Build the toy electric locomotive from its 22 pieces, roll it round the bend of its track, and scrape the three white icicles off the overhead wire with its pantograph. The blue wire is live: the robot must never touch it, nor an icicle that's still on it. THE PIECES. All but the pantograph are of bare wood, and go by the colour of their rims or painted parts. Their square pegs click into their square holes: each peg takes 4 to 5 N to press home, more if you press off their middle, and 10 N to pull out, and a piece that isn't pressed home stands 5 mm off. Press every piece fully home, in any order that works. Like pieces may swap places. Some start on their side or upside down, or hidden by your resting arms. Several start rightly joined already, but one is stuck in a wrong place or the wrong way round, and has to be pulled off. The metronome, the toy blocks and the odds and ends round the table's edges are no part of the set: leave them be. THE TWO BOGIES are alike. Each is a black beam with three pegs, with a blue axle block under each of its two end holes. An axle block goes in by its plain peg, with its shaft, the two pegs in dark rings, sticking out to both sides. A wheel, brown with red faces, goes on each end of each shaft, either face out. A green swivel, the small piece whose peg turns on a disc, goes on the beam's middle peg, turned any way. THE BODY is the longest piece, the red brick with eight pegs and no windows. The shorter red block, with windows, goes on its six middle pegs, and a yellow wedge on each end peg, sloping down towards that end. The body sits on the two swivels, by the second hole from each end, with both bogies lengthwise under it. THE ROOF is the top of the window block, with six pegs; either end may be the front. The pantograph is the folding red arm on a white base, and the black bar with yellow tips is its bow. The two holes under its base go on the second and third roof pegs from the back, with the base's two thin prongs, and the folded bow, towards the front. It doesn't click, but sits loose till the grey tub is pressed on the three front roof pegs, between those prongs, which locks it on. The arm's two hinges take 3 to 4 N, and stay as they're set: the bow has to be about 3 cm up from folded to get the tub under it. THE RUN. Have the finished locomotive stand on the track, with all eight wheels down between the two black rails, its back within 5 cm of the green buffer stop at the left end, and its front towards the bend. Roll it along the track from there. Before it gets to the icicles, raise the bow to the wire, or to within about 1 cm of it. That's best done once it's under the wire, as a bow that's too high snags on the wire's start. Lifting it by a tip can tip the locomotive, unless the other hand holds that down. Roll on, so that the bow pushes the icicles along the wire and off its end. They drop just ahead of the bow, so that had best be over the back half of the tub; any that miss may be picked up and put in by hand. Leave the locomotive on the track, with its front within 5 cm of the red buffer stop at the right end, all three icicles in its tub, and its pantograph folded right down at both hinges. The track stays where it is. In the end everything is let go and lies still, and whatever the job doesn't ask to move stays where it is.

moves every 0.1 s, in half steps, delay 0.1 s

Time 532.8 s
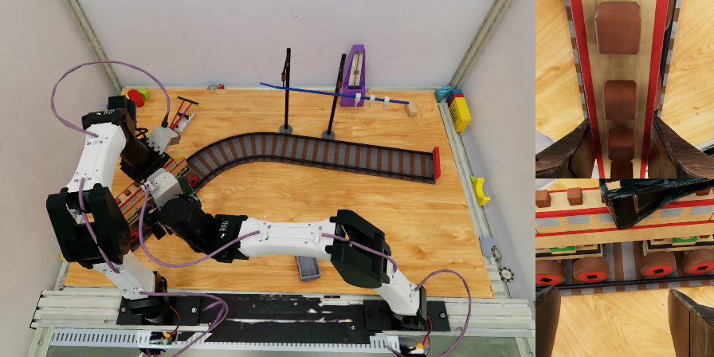C560 R430690349438535570574496567073 L418709367515598514574499433031

L505532485485500499490
L507540477481500497490
L507538477483498498490
L507542472479498497490
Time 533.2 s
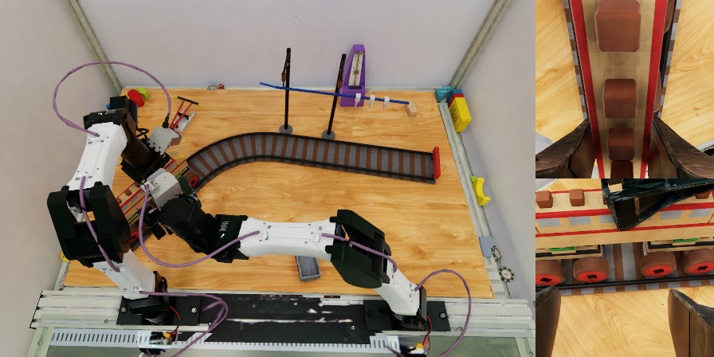C560 R430690349438535570574496567073 L418710368515598514574498433032

L509550469478498496490
L510554467476500495490
L510556467476500495490
L511558465474500494490
L511562463471498495490
L512568461470498494490
L511572459468500493490
L511570459470500494490
L511566459470500492490
L511564459470498492490
L511566459470498494490
L514564458470500494490
L513564460470500492490
L511564459470500494490
L511564459470500494490
L509548469478500496490
L506532478486500497490
L503516490492500498490
L501506498496500498490
L500510496496500500525
L500510496494500499525
L502510496494500499521
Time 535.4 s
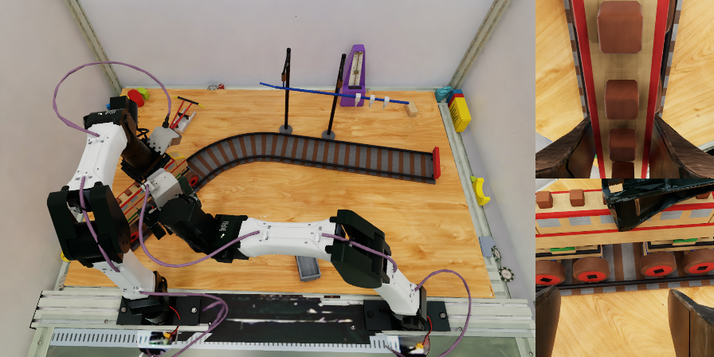C560 R430690349438535570574496567073 L418710368515598514574499433043

L502504483492500498500
L503498479492500498500
L503498477492500498500
L505498476492500498500
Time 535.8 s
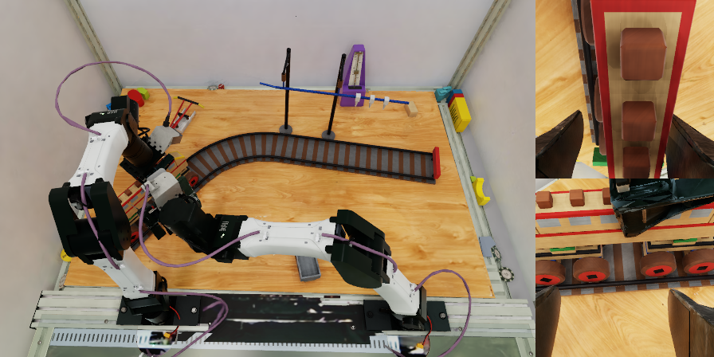C560 R430690349438535570574496567073 L417711370514598515574500433055

L505498476492500498500
L503498475490500497500
L504498473489500499500
L504498473489500499500
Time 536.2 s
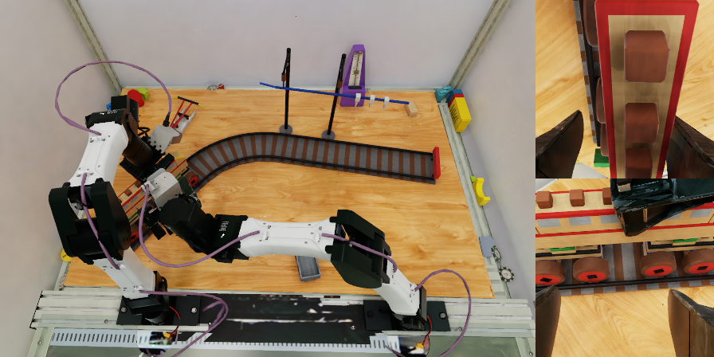C560 R430690349438535570574496567073 L417711370514598516574500433055

L506498474489500499500
L504498473490500497500
L504498473489500499500
L504498473489500499500
L504498473489500499500
L502498472489500499500
L504498473490500497500
L504498473490500497500
L504498473490500497500
L504498473489500499500
L504498473490500497500
L503498477492500498500
L503498481494500499500
L504496482494500499500
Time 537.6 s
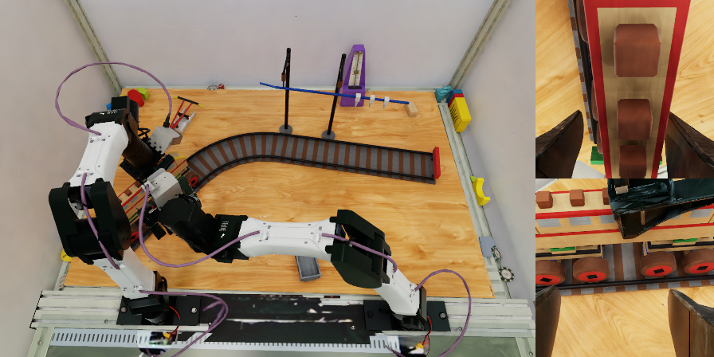C560 R430690349438535570574496567073 L417711369515598514574498433055

L504496482494500499500
L502498483494500499500
L502496483
L502496483
L502496483
L503496484
L503496486
R515500505 L503482486
R531502509 L501466485
R555502511 L507444495502500496500
R575496515 L512424508511500496500
R577466520501500507500 L525414521522502491511
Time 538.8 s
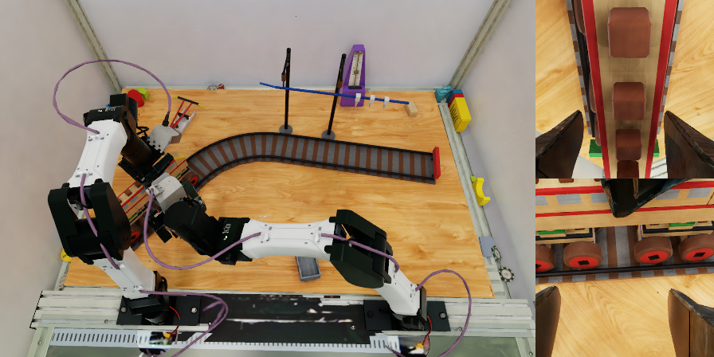C560 R434697349440539570574493567073 L417708369515598514574498433055

R566444519504498515500 L537410529531504486511
R544442510504496515500 L540420524529506485508
R524458501503494513500 L545410527537506485500
R511472496503494508500 L547404532539506484500
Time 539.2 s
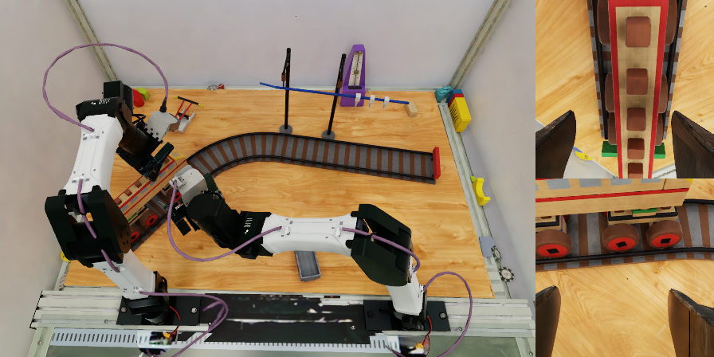C560 R444694353441537572576494565073 L420699374518595524573504431066

R505482494502494505500 L542410532539506484500
R507484495503494504500 L545402540542506483500
R507482495502496505500 L546402547543504481500
R506482496502496505500 L544408546540504482500
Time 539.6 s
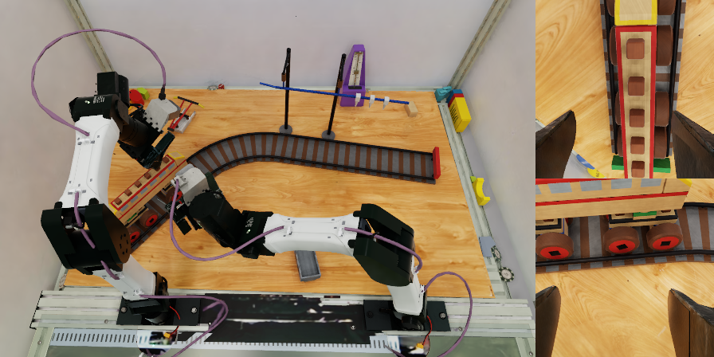C560 R444693353440537571575495566073 L424690378524590537571510430066

R506482496502496505500 L540420564539500479500
R506482496502496505500 L533434578537498478500
R507482495502496505500 L527440589537496478500
R507482495503496504500 L519466601530492479500
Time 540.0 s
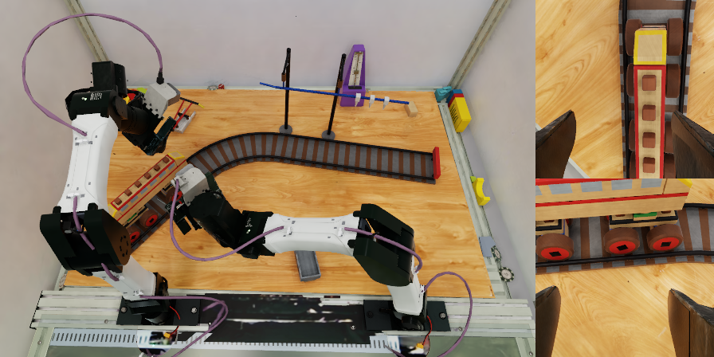C560 R444693353440536571575495566073 L428682386530581550571517432066

R509484495 L513492605521490479500
R509482495 L505508607517488479500
R507482495 L505500580515490483500
R507482495 L501502576514490485500
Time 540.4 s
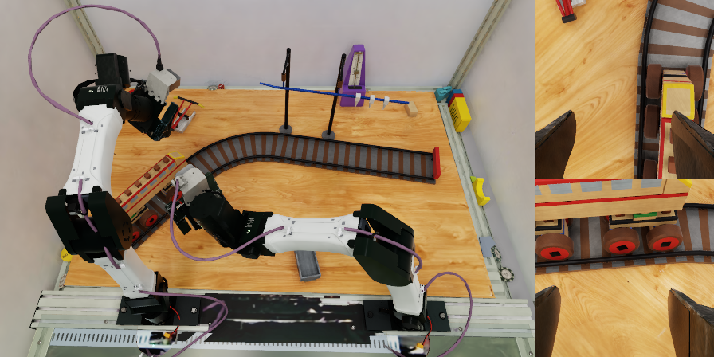C560 R444693353440536571575495566073 L429685399533576556574516435066

R507482495 L496502576516488486500
R507482495 L491516587514486485500
R508482497 L490512571511488487500
R506482496 L486518569509488487500
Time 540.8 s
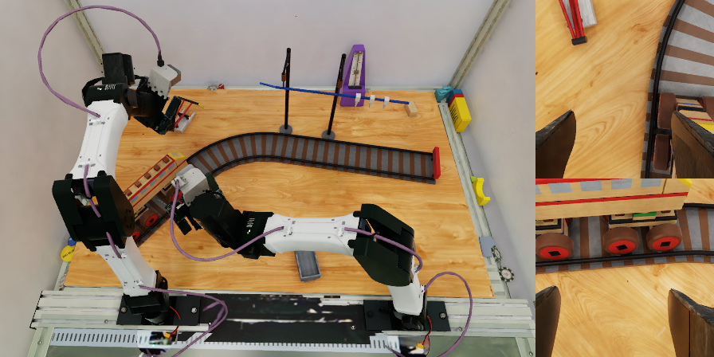C560 R445693352440536571575495566073 L429691408533574559578514439066

R504480497500496504500 L486514569511486487500
R501484498 L483520581513484486500
R503488499 L488512565512488488500
R503490499 L486520564511488487500
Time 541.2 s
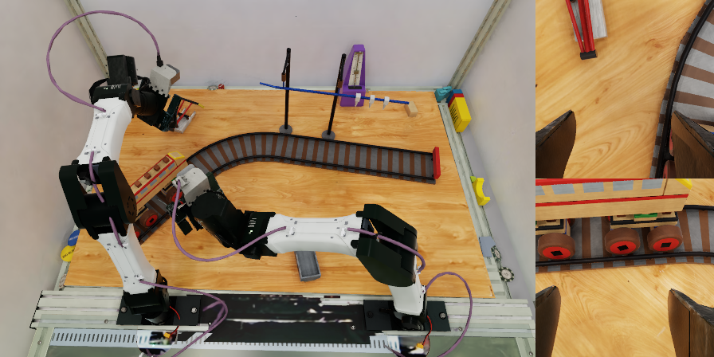C560 R445692352439536571574495567073 L427699416532573560581511443066

R503490499 L485520566511486487500
R504490500 L483528576513484486500
R504490502 L487518563511488487500
R504490502 L486524560511488487500
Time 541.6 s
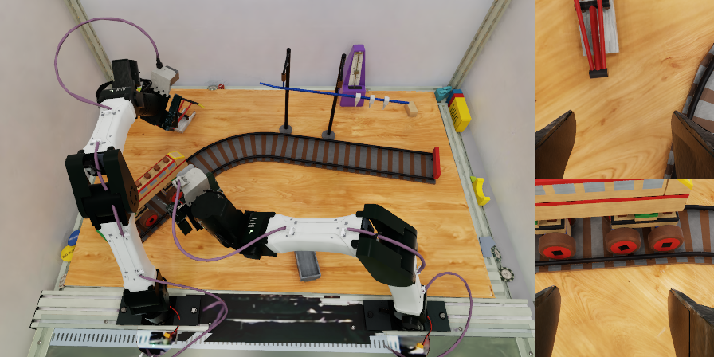C560 R445692352439536571574495567073 L425707423532572562585508447066

R504490502 L486524564513488486500
R504490502 L486526573516486486500
R504490502 L488518561513488486500
R504490502 L496514558513490486500
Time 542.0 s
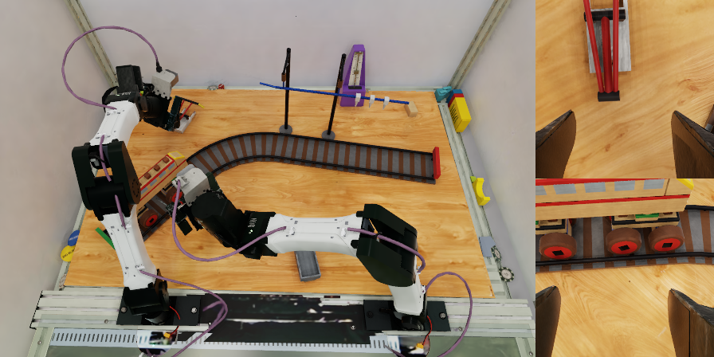C560 R445692352438536570574495567073 L423717429531571563587505451066

R503492499 L499502555515490487500
L502494559517492488500
L504496555517492488500
R501504498 L505494545514494489500
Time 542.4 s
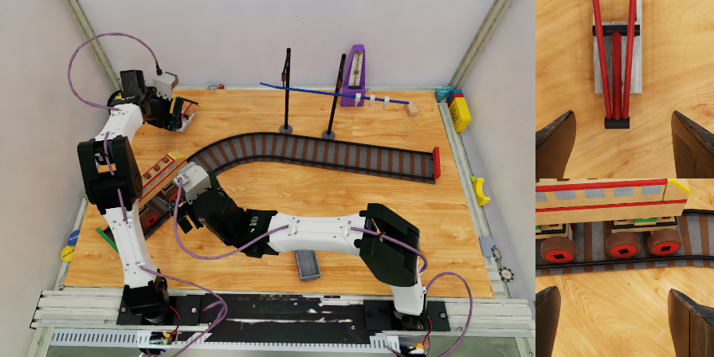C560 R445690352438535570574496567073 L423722434531569565589503455066

R501504498 L506490538513496491500
R501504498 L506488532512498493500
L506490529511498492500
L506494528510498494500
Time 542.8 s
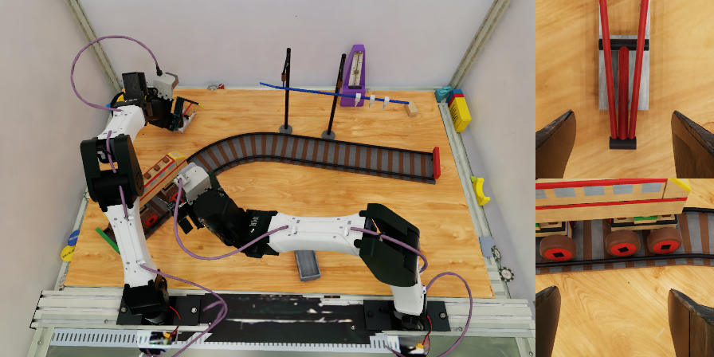C560 R445691352438535570574496567073 L423725437531567567590502457066

L506496525510498494500
L508498524510498494500
L505494522510498494500
L505492518507498495500
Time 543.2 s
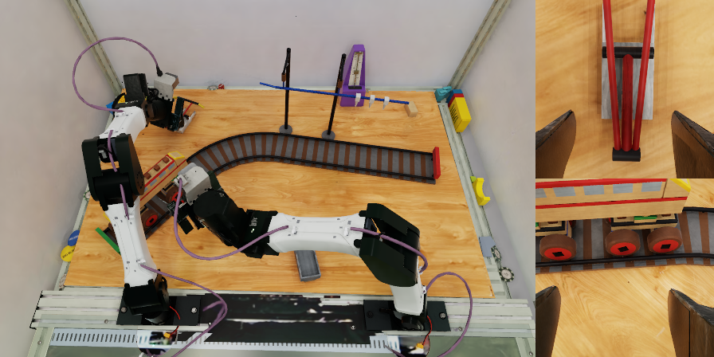C560 R445691352438535570574496567073 L423726439531566569590502457066

L505494513505498494500
L505494509504498493500
L505494509504498493500
L505494509503500495500
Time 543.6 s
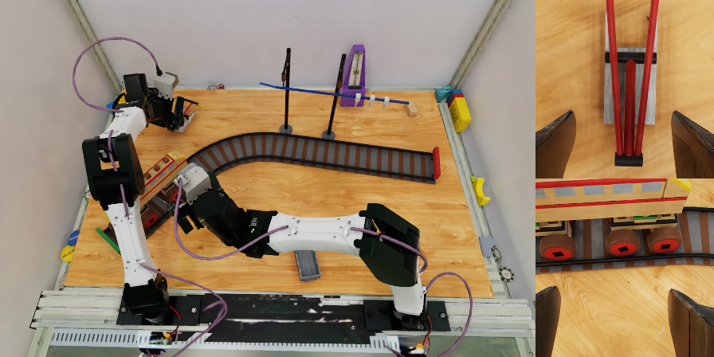C560 R445691352438535570574496567073 L422726439530565569591502458066

L506494510504500495500
L506494510504500495500
L505492509504500495500
L505492509504500495500
L505494509504500495500
L505492509504500495500
L505492509504500495500
L505494509504500495500
L505494509503500495500
L505492509503500495500
L505494509503500495500
L505492509504500495500
L505490509504500495500
L505490509504500495500
L505490509504500495500
L505490509504500495500
L505490509504500495500
L505490509504500495500
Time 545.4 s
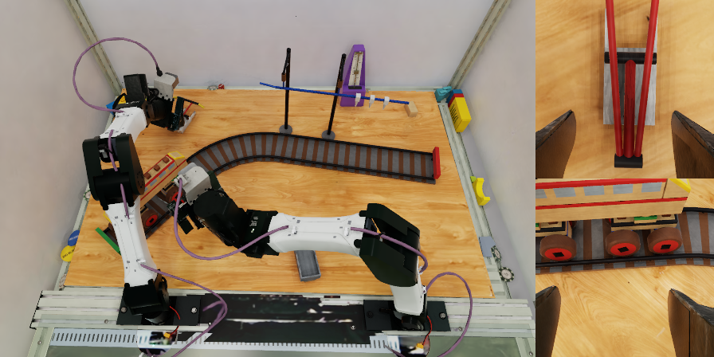C560 R445691352438535570574496567073 L423727440531565569591502458066

L503492508
L502494505
L500496504
hold
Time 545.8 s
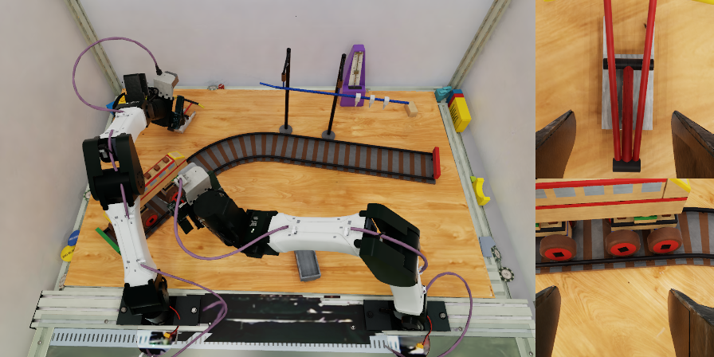C560 R445691352438535570574496567073 L423726440532564570591501458066

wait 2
L506512505501502498500
L512524508503504499500
L510524507
L507528504
